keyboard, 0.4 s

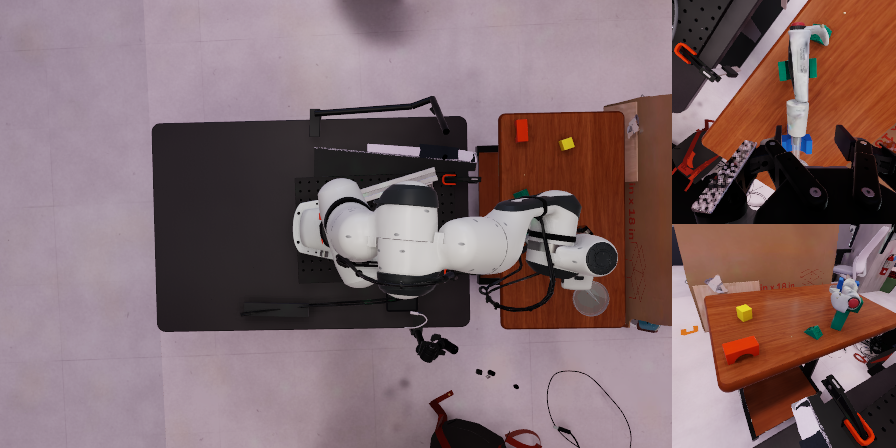R 510 1835 -107, 1 100 3, 74 -3 67, 63. Camera 2018, -3 100 -3, 100 3 0

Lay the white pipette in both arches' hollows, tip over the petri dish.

> x1
